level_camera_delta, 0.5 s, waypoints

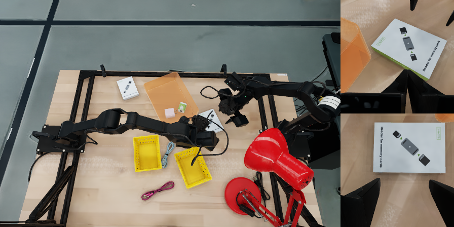R 248 974 456, -37 92 -14, -37 -1 93, 61. L 141 974 386, 42 72 55, 80 0 -60, 0. Camera 1023, 0 90 43, 100 0 0

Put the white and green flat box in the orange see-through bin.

R499513499500500500501 L503516504500499500500
